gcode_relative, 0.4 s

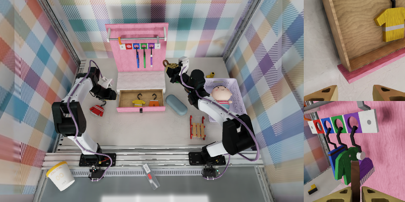R 410 -89 319, 76 65 4, 65 -73 -21, 6. L 333 237 124, 8 -43 -90, -19 -89 41, 30. Camera -161 1 954, 50 0 -87, -1 -100 -1

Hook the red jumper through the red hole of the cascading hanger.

T1 G91 G1 X0.0 Y0.0 Z0.0 A0.0 B0.0 C0.0 S0.0
T2 G91 G1 X-14.7 Y38.9 Z-5.2 A9.6 B-4.7 C-4.8 S74.0
